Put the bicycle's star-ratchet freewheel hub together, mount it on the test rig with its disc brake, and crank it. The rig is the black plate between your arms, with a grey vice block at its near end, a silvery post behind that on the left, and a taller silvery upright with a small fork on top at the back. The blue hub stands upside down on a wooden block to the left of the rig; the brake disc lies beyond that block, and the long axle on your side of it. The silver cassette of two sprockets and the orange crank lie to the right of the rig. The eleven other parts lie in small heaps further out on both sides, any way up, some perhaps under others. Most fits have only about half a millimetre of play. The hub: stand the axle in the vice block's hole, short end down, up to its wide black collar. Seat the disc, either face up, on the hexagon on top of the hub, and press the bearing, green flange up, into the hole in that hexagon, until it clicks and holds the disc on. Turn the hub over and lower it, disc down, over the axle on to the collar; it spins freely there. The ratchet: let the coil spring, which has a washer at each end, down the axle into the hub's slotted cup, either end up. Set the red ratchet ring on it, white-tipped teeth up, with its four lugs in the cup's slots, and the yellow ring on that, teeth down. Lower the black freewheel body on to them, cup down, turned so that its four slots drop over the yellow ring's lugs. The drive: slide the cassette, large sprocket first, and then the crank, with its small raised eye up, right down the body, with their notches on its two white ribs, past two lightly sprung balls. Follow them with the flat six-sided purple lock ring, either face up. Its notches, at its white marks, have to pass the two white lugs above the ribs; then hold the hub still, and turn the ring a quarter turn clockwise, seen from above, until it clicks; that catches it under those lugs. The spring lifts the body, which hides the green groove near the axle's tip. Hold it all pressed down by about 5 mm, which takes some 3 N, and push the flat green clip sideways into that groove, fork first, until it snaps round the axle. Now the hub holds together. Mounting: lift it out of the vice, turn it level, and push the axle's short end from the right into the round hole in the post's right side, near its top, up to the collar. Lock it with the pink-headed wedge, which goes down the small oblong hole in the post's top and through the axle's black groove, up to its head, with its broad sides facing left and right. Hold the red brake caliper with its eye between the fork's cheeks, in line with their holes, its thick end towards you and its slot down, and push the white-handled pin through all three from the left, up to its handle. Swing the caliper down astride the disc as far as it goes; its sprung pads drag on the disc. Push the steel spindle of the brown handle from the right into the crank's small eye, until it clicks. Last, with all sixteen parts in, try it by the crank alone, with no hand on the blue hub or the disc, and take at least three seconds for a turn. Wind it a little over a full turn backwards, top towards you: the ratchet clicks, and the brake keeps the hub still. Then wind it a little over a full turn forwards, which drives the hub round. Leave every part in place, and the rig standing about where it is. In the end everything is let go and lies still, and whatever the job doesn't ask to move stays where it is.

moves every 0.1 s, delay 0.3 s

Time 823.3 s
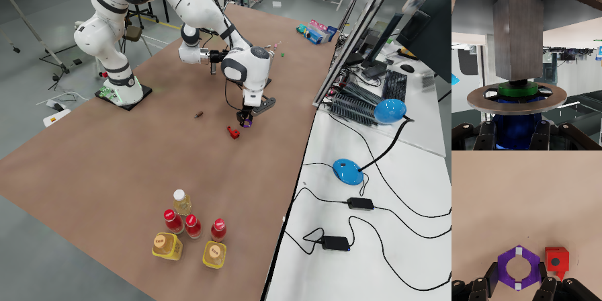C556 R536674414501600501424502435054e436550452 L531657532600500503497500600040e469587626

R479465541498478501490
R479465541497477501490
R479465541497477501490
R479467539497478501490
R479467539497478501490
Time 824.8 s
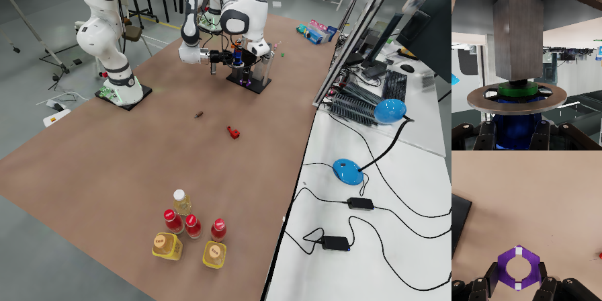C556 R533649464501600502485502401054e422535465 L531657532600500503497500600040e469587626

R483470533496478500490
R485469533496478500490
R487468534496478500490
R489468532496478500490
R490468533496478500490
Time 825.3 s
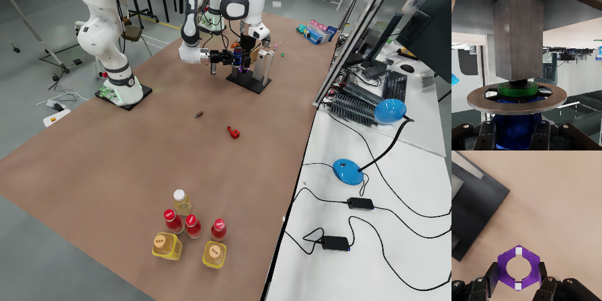C556 R531642480500600502509502400054e419533469 L531657532600500503497500600040e469587626

R491468533496477499490
R491470529496479499490
R492470530495479499490
R492470531495478499490
R493475521495483499490
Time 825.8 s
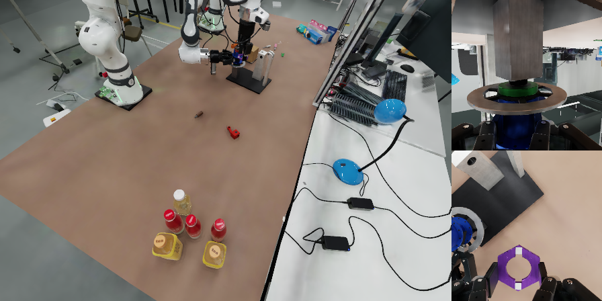C556 R530634496500600503532503405054e417532472 L531657532600500503497500600040e469587626

R493475523496483499490
R494476525496481499490
R495475531496479499490
R496476537496478499490
R497482526495483499490
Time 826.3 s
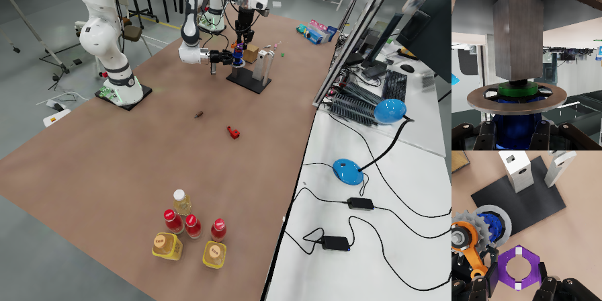C556 R529627509500600502550502414054e416532475 L531657532600500503497500600040e469587626

R498487526495483499490
R499491524496483499490
R500493521496484499490
R500499518496485499490
R500504513496486499490
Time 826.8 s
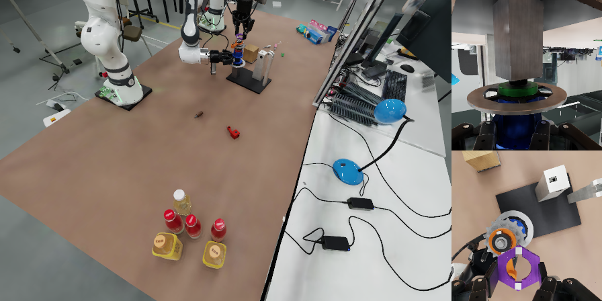C556 R527622523500600502566501425054e417533478 L531657532600500503497500600040e469587626

R500507509496487499490
R501506506496488499490
R502502503496491498490
R502500500496493497490
R502500498496495497490
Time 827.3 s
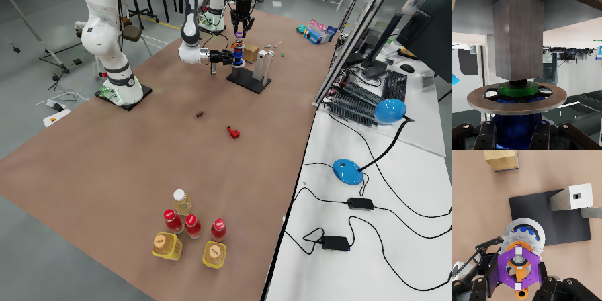C556 R527624531499600502576502435054e420535480 L531657532600500503497500600040e469587626

R502501497497496497490
R502503497497496497490
R503504497497496496490
R503503497497496496490
R502500496497496496490
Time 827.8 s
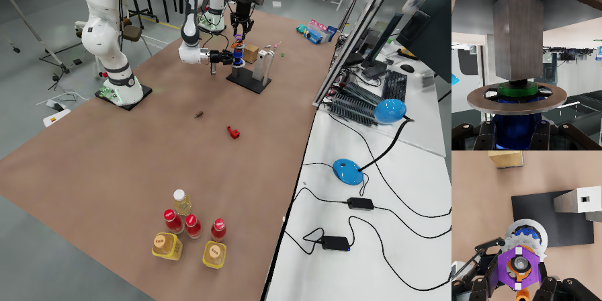C556 R527627532498600501578503438054e422536480 L531657532600500503497500600040e469587626

R501498496497496496490
R500496496497496496490
R500495496497496496490
R500495496497496496490
R499495496497497497490
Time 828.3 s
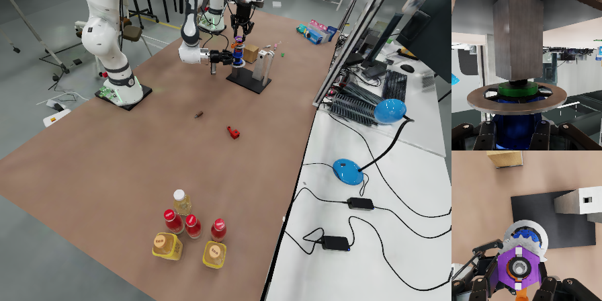C556 R527630532497600501578503438054e423537480 L531657532600500503497500600040e469587626

R497496496498498498490
R496496496
R497497495
R498498496
R499499498
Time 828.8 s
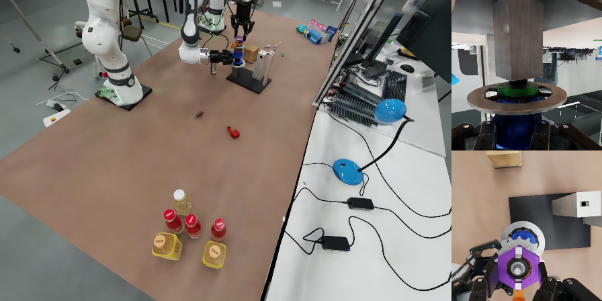C556 R528629532500600499580499440054e422536481 L531657532600500503497500600040e469587626

hold
R500501502
R500502502
R501501502
hold
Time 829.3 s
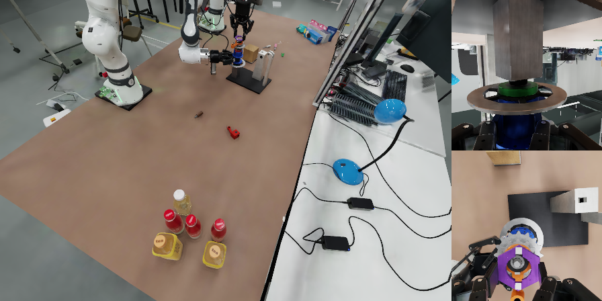C556 R527628531501600498580498440054e420535481 L531657532600500503497500600040e469587626

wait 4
R501503503501499500490
R501506504
R501506504
R500506503
R500505502
R500503501
R500504501
R500505501
R500506501
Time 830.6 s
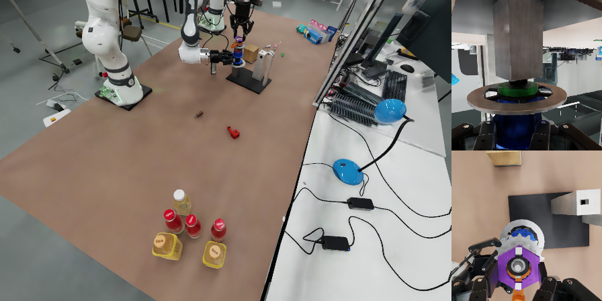C556 R528629531501600499580498441054e421536481 L531657532600500503497500600040e469587626

R499506501
R499505502
R499504502501501500490
R499503501501500500490
R500503500501499500490
R500502499500498500490
R500502498500497500490
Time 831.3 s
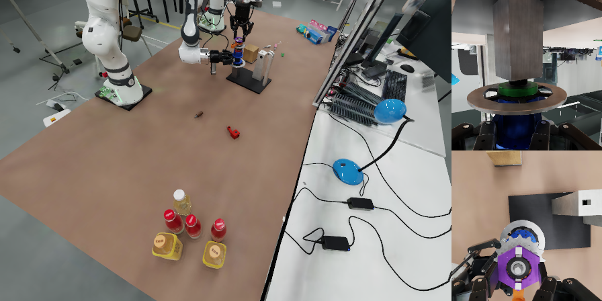C556 R528631532501600499581498441054e421536481 L531657532600500503497500600040e469587626

R499503499500499500490
R497503499500502500490
R498503500
R499503500500501500490
R500503500500500500490
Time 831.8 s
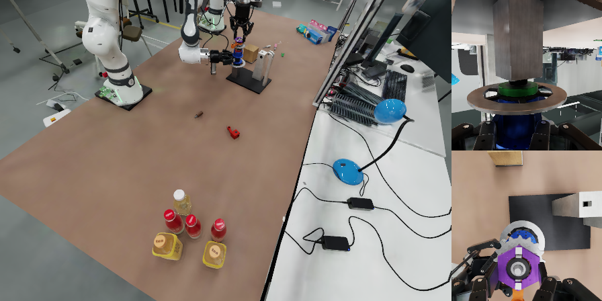C556 R528631532501600499581498442054e421536481 L531657532600500503497500600040e469587626

R501503501500499500490
R501506500
R500508500
R499511500500500500490
R499512499
R499511499
R499509499
R499507499
R499507499
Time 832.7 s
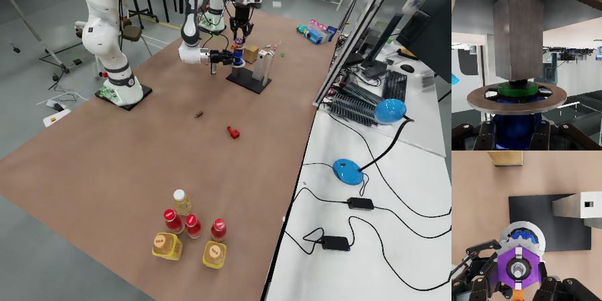C556 R528632532502600499582498442054e421536481 L531657532600500503497500600040e469587626

R499507499
R499507499
R499507499
R499507499
R499507499
R499507499
R499507499
R499507499
R499507499
R499504499
R499500499
R499497499500501501490
R499493499
R499490499
R499486499
R499486499
R499487499
R498488499
R498488499
R498489499
R498489499
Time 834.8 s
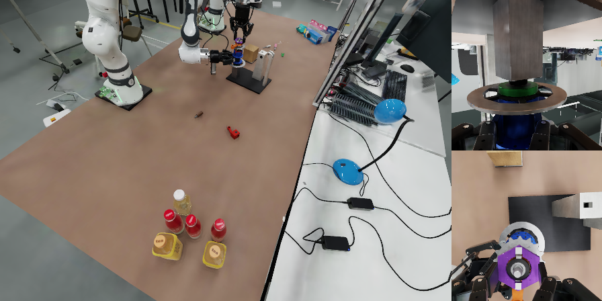C556 R528632532502600499582498442054e421536481 L531657532600500503497500600040e469587626

R498490499
R498492500
R498495500
R498497501
R499499501
hold
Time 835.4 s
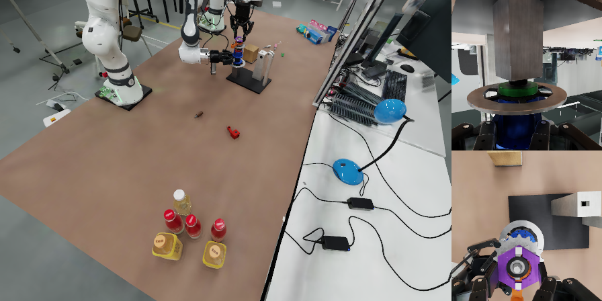C556 R528630531501600499581498442054e421536481 L531657532600500503497500600040e469587626

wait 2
R499501501
R499503501
R499503501
R499503501
R499503500
R500503500
R500504500
R500505500
